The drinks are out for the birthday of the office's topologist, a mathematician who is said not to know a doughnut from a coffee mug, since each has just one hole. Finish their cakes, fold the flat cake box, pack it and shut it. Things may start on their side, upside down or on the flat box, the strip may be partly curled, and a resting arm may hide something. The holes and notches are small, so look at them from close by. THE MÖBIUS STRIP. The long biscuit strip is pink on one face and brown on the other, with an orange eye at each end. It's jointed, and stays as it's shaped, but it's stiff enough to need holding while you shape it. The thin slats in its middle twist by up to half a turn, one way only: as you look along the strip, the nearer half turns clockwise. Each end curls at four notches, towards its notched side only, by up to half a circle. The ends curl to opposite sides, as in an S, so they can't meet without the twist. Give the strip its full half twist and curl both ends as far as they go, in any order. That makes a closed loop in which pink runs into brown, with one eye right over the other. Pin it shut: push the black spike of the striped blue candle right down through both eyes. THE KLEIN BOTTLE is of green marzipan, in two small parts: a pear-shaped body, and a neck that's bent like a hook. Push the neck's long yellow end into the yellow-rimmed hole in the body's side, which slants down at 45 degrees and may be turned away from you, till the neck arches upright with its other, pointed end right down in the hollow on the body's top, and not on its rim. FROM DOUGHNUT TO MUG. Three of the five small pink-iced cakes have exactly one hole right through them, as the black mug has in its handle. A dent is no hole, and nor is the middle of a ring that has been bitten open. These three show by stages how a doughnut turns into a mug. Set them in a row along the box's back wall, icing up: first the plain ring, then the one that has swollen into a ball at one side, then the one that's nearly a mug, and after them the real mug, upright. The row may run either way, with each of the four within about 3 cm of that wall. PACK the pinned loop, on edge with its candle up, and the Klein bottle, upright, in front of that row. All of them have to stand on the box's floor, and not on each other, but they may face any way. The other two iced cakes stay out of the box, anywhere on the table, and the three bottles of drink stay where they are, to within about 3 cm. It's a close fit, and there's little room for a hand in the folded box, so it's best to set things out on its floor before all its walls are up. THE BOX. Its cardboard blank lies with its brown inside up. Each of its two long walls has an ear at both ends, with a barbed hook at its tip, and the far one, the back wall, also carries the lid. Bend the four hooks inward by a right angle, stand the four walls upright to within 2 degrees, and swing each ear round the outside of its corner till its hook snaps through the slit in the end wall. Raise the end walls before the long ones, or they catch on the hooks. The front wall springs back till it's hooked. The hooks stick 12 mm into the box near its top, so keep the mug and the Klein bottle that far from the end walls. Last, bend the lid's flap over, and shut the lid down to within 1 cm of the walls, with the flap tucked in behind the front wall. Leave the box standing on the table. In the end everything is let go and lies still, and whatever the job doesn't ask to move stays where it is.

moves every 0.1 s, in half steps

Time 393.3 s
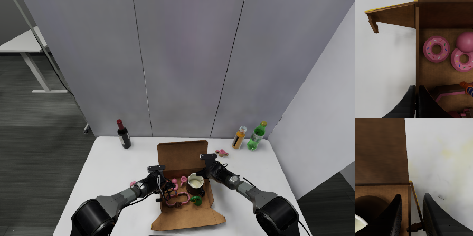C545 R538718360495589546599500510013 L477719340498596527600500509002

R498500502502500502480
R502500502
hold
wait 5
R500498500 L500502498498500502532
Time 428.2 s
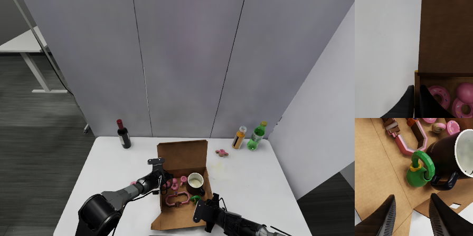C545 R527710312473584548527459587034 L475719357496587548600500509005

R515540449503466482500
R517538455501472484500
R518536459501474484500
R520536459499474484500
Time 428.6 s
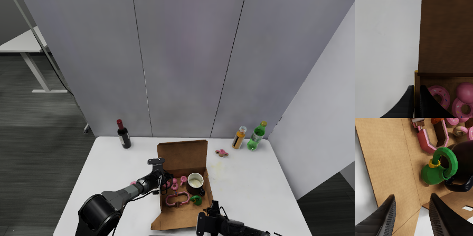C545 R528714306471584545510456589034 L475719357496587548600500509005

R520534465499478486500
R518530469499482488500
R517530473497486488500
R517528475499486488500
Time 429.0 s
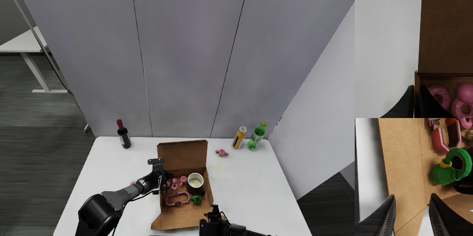C545 R529716302470585543500455589034 L475719357496587548600500509005

R519528477499488488500
R519528477497488490500
R519526479497490490500
R515524483498492492500
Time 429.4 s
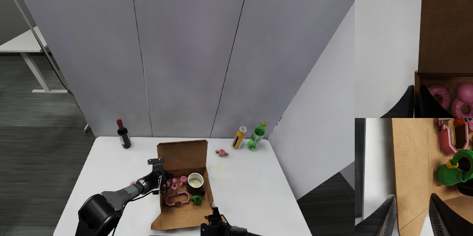C545 R530717300470586542494454589034 L475719357496587548600500509005

R515522485498496492500
R513518489498498494500
R513518489496498494500
R514518491496500494500
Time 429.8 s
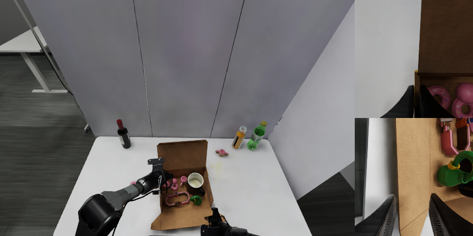C545 R530717300470585542492453588034 L475719357496587548600500509005

R513518489496500494500
R513518489496500494500
R514518491496500494500
R516520491496500494500
R514518491496500494500
R513518489496500494500
R513520489496500494500
R514518491496502494500
R519526487496502494500
R525532485496502494500
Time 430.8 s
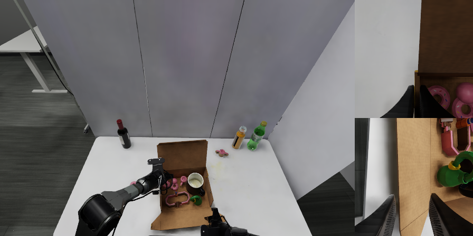C545 R530718300470585542492454588034 L475719357496587548600500509005

R527534484496500494500
R521530487496500494500
R517522489496500494500
R516520491496500494500
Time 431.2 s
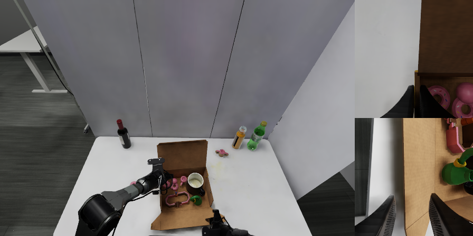C545 R531719299469586542491454588034 L475719357496587548600500509005

R514516491496500494500
R512514493496500494500
R510510495496502494500
R508508498498502494500
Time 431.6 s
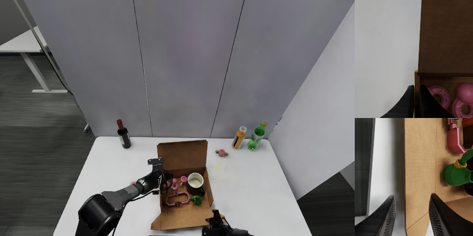C545 R531719299469586541491454588034 L475719357496587548600500509005

R506504500498502494500
R508506500498502494500
R510508497498502492500
R512512495496502492500
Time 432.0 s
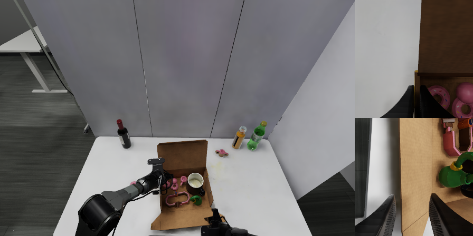C545 R530718299469585542491454588034 L475719357496587548600500509005

R514514495496502492500
R514514495496502492500
R514514495498502494500
R514516495498502494500
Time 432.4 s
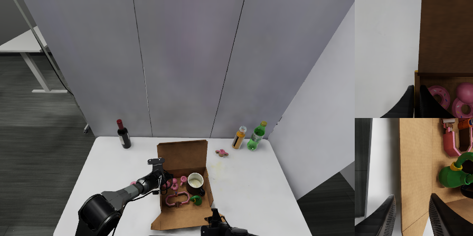C545 R530718299469585542491454588034 L475719357496587548600500509005

R516516495498502492500
R516516493496502492500
R516516493496502492500
R516516495496502492500
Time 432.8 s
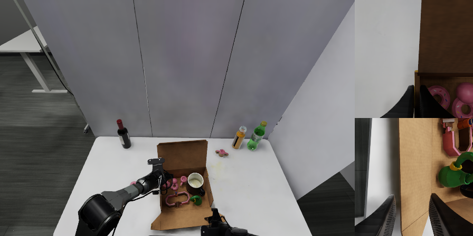C545 R530718299469586542491454588034 L475719357496587548600500509005

R514516495498502494500
R514516495498502494500
R514516495498502494500
R514516493496502492500
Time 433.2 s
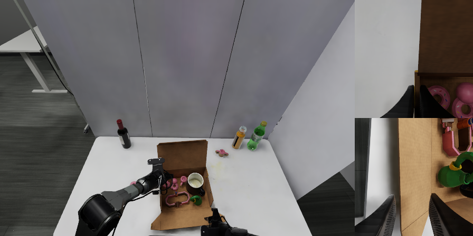C545 R530718300469585542492454588034 L475719357496587548600500509005

R520522491496502492500
R524526491496502492500
R528530490496502492500
R523528489496502494500
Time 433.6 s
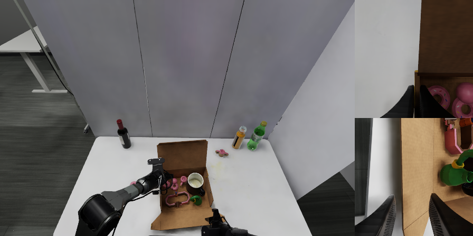C545 R531719299470586542491454588034 L475719357496587548600500509005

R520524491498502494500
R514518493498502494500
R512514493496500494500
R510512493496500494500
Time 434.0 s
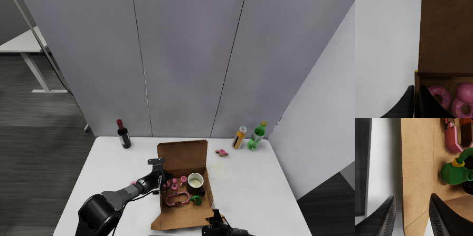C545 R531719299470586542491454588034 L475719357496587548600500509005

R508510496496500494500
R506506496498502494500
R506506498498502494500
R510510497498502494500
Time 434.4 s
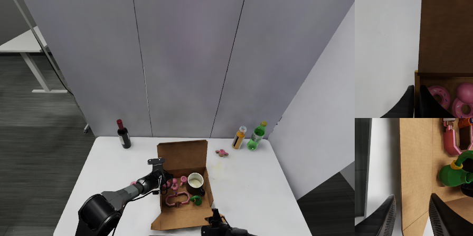C545 R530718299469585542492454588034 L475719357496587548600500509005

R512512495496502494500
R514514495496502494500
R512514493496502494500
R512514495498502494500
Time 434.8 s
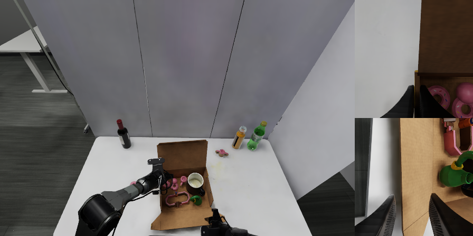C545 R530718299469586541492454588034 L475719357496587548600500509005

R512514495498502494500
R512514495498502494500
R514514495498502492500
R514514495498502492500
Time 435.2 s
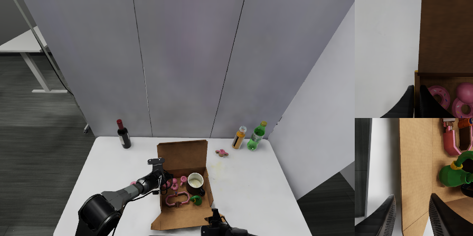C545 R530718299469586542492454588034 L475719357496587548600500509005

R514514495498500492500
R514514495498500494500
R514514497498500494500
R512514495496502494500
R510530499496502494500
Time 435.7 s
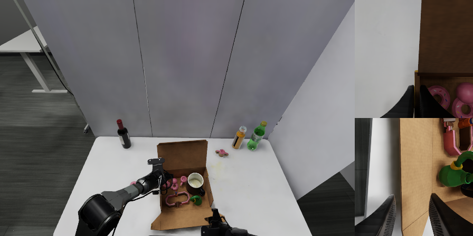C545 R530718299469586542491454588034 L475719357496587548600500509005

R510544503496502494500
R507560510496502494500
R507570512498502492500
R505570514496502492500
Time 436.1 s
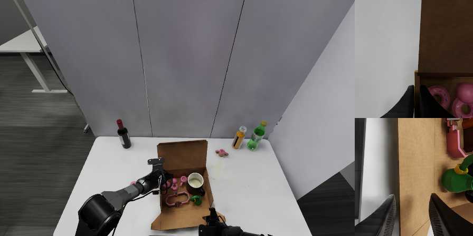C545 R528724302469585543491453588034 L475719357496587548600500509005

R505564514496502494500
R507548518494502494500
R509534522494502496500
R511516523494502496500
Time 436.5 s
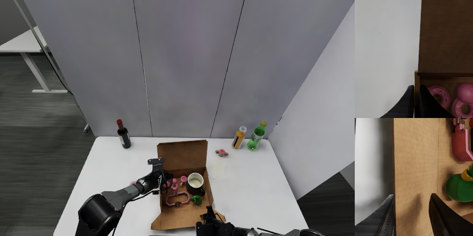C545 R526729305468586541490455589034 L475719357496587548600500509005

R509500526494504496500
R511494525492504494500
R513490525490506493500
R513490521483506491500
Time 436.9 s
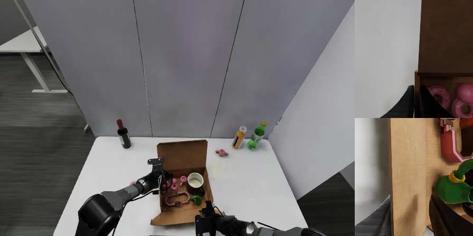C545 R526726310468587538491457590034 L475719357496587548600500509005

R513492517479504489500
R515492517467500490500
R515492517458500492500
R513496517450498493500
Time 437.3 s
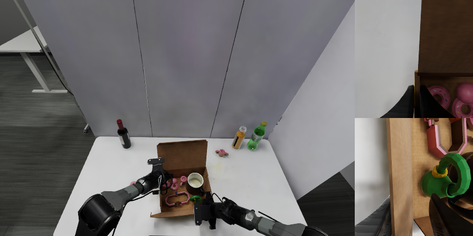C545 R527722316472592527491470595034 L475719357496587548600500509005

R511498517446496493500
R513502511454496495500
R512506503462498496500
R512510499468500496500
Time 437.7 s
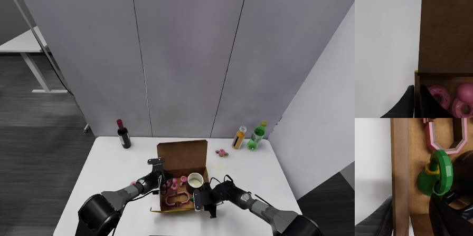C545 R527719321474596507489490599034 L475719357496587548600500509005

R510512495474500495500
R508514492482500497500
R507516488488500497500
R507516488490500497500
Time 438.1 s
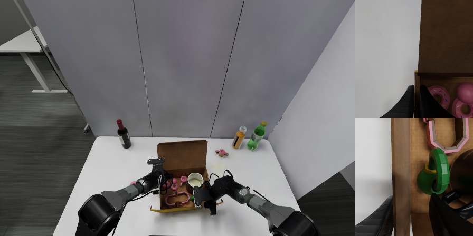C545 R528719321474597501489496599034 L475719357496587548600500509005

R507516488490502497500
R505516490492502498500
R505516490492502498500
R507518490492502498500
R507518488492502496500
R507518488492502496500
R507518488492502498500
R507518488492500496500
R507518488492500496500
R507518488492502498500
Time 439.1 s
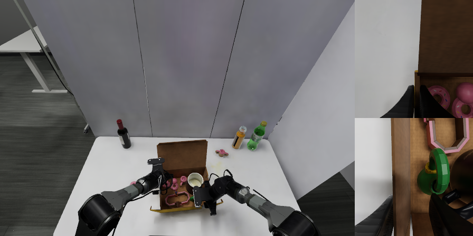C545 R528719321474597501489496599034 L475719357496587548600500509005

R502510492492502498466
R498504496492500496466
R498504496492500496481
R498504498494500498500
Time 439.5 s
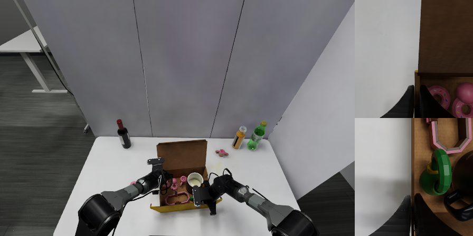C545 R527718321475597499489498599002 L474719357495588548600500509005

R498504500
R498504500
R498504500
R498504500
R498504500
R498504500
R498504500
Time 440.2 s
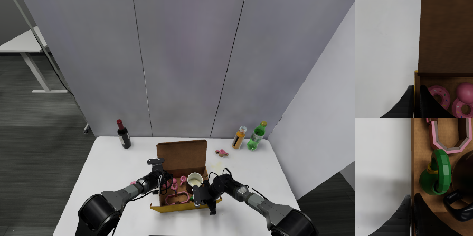C545 R527718321475597498489499599002 L474719357495588548600500509005

R498504500
R500504500
R500504500
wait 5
R500500500 L500500500500500500539
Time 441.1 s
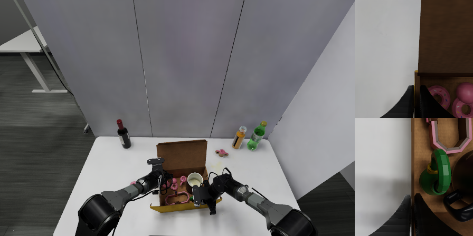C545 R527718321475597498489499599002 L474719357495587548600500509009

R502498500 L500500500500500500539
L500482496500500500529
L496466492498496500508
L493450482496496494500
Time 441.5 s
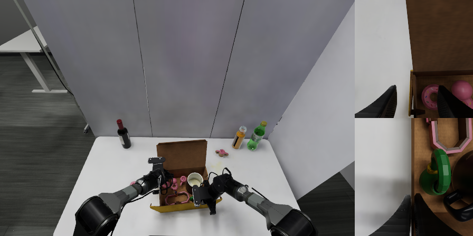C545 R527718321475597498489499599002 L475715356497587549600501506042

L488442473491496490500
L487452453485498483500
L485462439481500475500
L484478425478502467500
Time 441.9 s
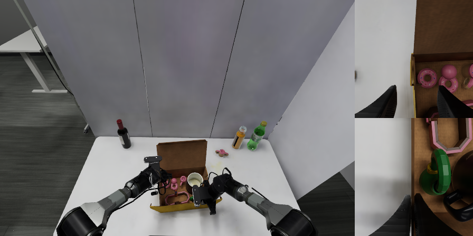C545 R527718321475597498489499599002 L475704348506589544600491503042

L483492415476504461500
L489502441482502471500
L497502442486502467500
L498500436488502463500
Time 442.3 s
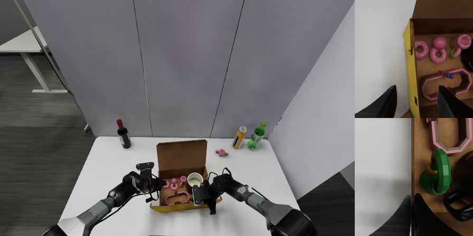C545 R527718321475597498489499599002 L473703336524591535597475500042

L498502422489500455500
L499504420491498450500
L499506450494494464500
L496512460496492470500
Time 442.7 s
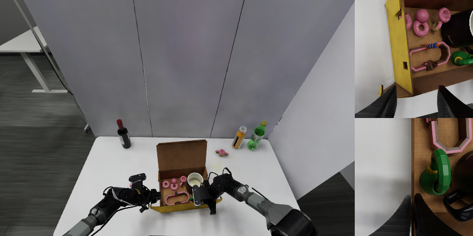C545 R527718321475597498488499599002 L473702323545584530588453498042

L492516466497488474500
L490520465497488476500
L493516474497488478500
L491516482497488484500
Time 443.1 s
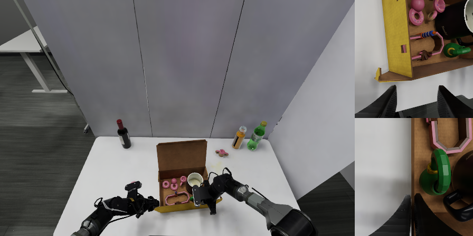C545 R527718321475597498488499599002 L473704316554578530582443500042

L491516488495488488500
L489518491495488490500
L490518493495488490500
L490516493496488492500
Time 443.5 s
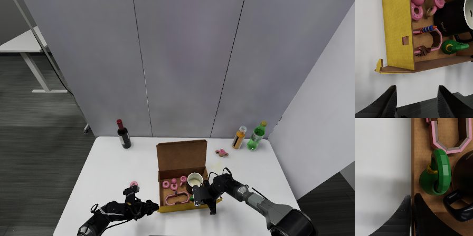C545 R527718321475597498488499599002 L472706313558576531579439501042

L490516493496488492500
L490516493496486492500
L490514499496488494500
L492510502496488496500
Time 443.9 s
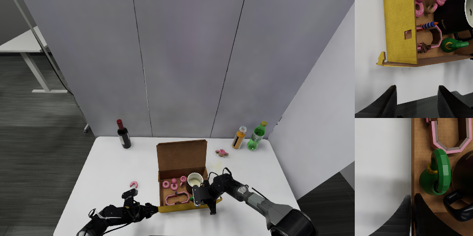C545 R527718321475597498488499599002 L472707311559574531577437503042

L492508506496490498500
L492508506496490498500
L492508504494490498500
L492508504494492498500
L492508504494490498500
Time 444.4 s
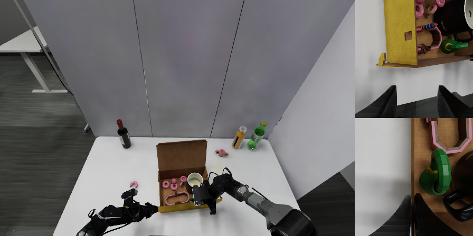C545 R527718321475597498488499599002 L471707312559574532577436503042

L494508504494492498500
L494508504494492498500
L494508502494492498500
L494508502494492498500
L494508502494492498500
L494508502494492498500
L494508502494492498500
L496508502494492498500
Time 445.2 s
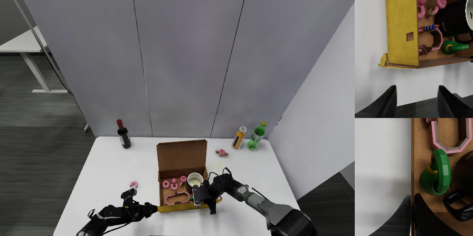C545 R527718321475597498488499599002 L471707312559574533577436504042

L498506502496494498500
L498506502
L498506502
L498504502
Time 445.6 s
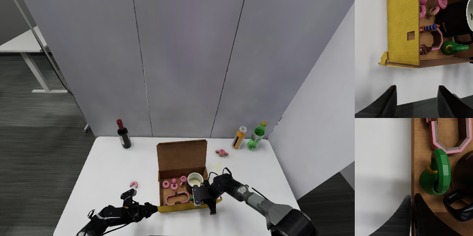C545 R527718321475597498488499599002 L471707312560573533576435506042

L498504502
L498504502
L498504502
L498504502
L498504502
L498504502
L498504502
L502518502
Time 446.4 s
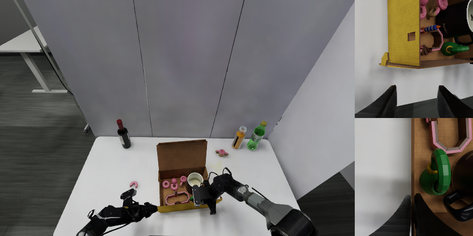C545 R527718321475597498489499599002 L471707312559573533576435507042

L506532502498500502500
L509542510
L511546515
L510536528
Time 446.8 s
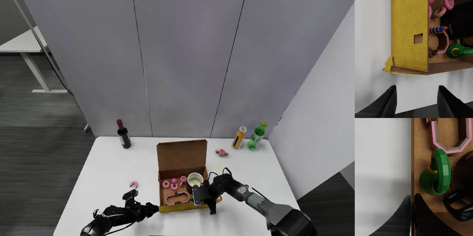C545 R527718321475597498489499599002 L472713314559574533576436508042

L506526538
L509514546
L513504553
L521500549500502502500
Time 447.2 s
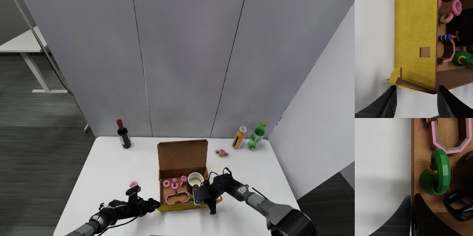C545 R528718321475597498490500600002 L473716320558575532577437508042

L522498543
L520498533
L519500523501502512500
L519500519501502518500
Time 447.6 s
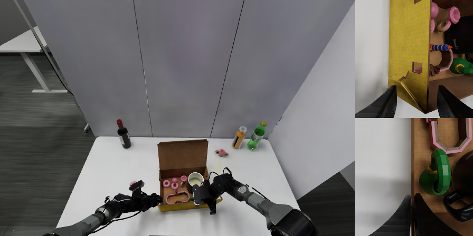C545 R528718321475597498490500600002 L476716325556577532579439509042

L515500515501502516500
L509502512499502522500
L506504508500502530500
L506506506498500540500
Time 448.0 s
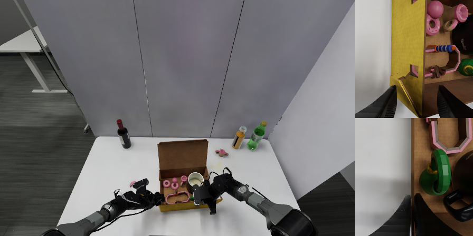C545 R528718321475597498490500600002 L477717325546584530586450509042

L504508504498500544500
L500510504499500548500
L498510502499500550500
L498510500499500550500
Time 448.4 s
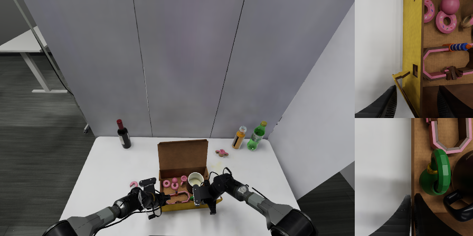C545 R528718321475597498490500600002 L478718325523593528596474509042

L496508500497498550500
L496508500498498544500
L496506500498498538500
L496504502499500526500
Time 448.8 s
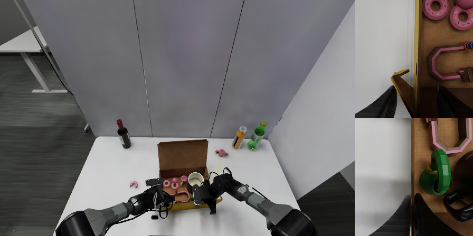C545 R528718321475597498490500600002 L478720324502596527599496510042

L496502502501500514500
L498502502500502508500
hold
hold
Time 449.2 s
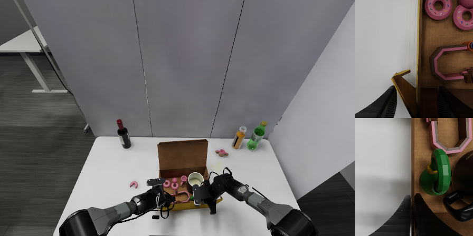C545 R528718321475597498490500599002 L478720324499596526600499510042

L500500504
L500500504
hold
L498500502502500502460
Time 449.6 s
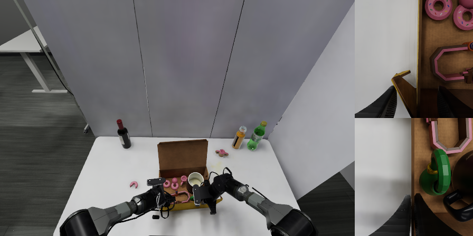C545 R528718322475597498490500599002 L477720324498596526600500509035

L496500502502500502460
L498500504502500500473
L498502502500500500493
L496502502
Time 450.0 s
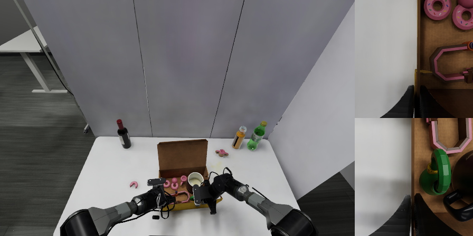C545 R528718322475597498489499599002 L478720324498596527600500509005

L496502502
L496502502
L496502502
L496502502
L496502502
L496500502
L496502502
L496502502
hold
hold
L496500502
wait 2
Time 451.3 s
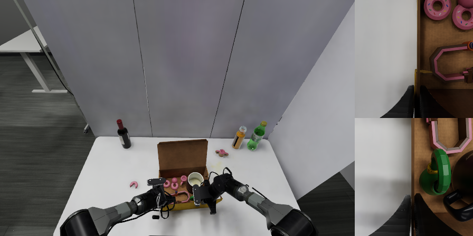C545 R528718322475597498490499599002 L478720325498596527600500508005

hold
R500500500500500500540 L498500500
R500500500500500500540 L500500498
R500482500500500500531
R500464500500500500511
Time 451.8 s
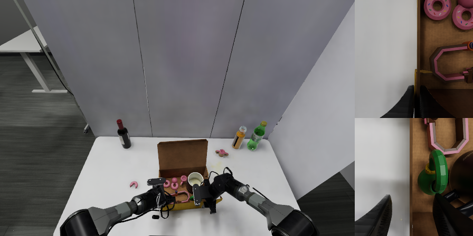C545 R527716322474597499490498599042 L477720325498596527600500508005

R504446502498506500500
R510440499496510502500
R518452499492520504500
R522464499488528509500
